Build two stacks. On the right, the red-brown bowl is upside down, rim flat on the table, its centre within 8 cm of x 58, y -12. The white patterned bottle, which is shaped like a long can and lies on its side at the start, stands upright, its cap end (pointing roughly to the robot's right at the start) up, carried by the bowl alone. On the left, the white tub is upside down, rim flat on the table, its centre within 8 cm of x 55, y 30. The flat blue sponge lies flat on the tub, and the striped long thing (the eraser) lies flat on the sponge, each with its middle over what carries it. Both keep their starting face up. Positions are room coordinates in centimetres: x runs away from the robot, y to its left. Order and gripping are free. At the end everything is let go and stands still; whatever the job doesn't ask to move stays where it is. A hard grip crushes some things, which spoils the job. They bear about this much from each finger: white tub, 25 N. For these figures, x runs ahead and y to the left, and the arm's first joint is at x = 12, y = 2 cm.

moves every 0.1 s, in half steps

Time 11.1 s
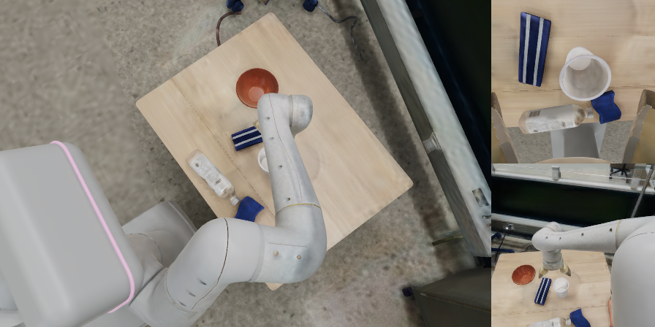C580 R519807320495599491442505581129e503689247

R501502508502498502500e503504505
R498510532505492507500e515518519
R499522565510484514500e528536535
R496534591515476519500e540556552
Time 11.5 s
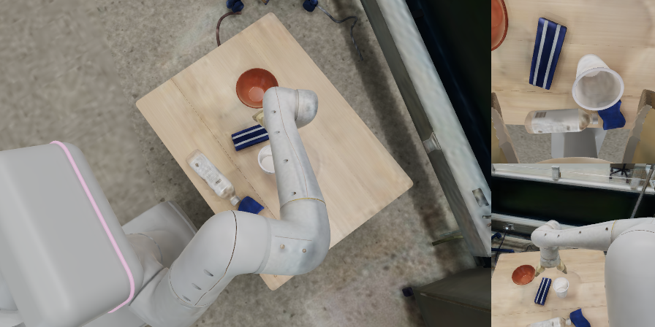C580 R519809329489599495434497575129e507694251

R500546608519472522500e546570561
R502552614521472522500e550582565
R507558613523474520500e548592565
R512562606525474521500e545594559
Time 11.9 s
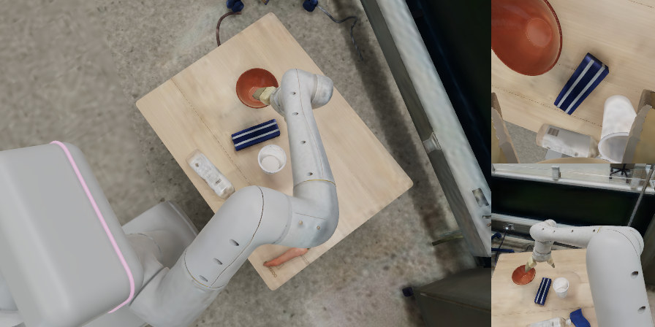C580 R521818353475597508422475557129e516709263

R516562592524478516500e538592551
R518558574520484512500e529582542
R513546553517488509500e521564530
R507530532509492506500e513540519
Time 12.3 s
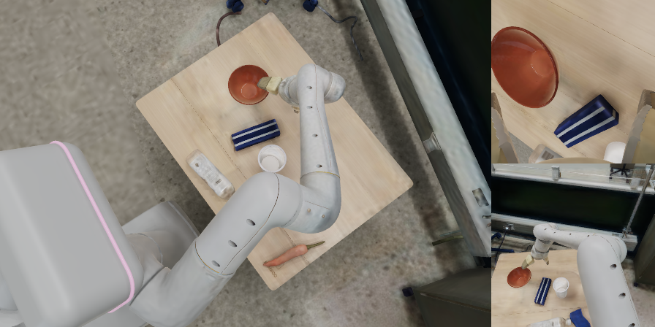C580 R525828366467593518418462544129e521724270

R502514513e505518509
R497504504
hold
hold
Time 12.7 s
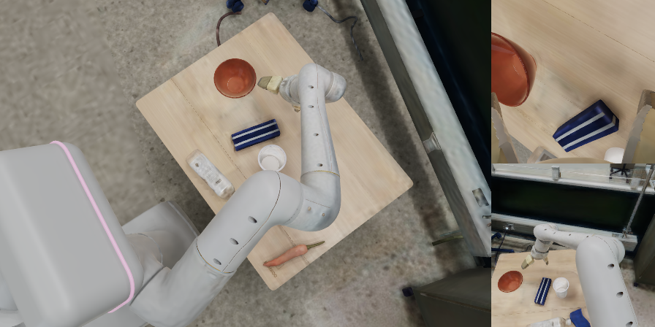C580 R525829367466592518418462543129e521726272

hold
hold
R466500531500484500500e490508533
R403498581500456500500e469522596
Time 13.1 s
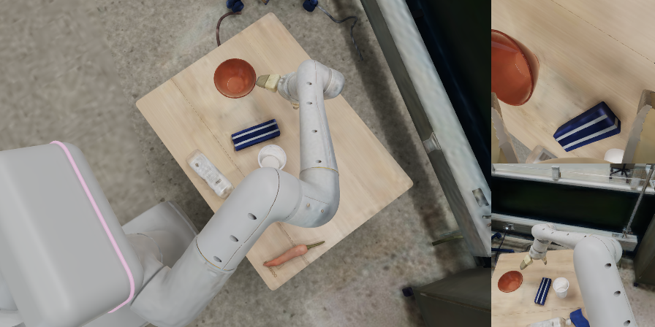C580 R520829371465592515414462535129e520726275

R378500594500450502500e458526612
R423502556500472502500e474516567
R481502513500494500500
R504500499
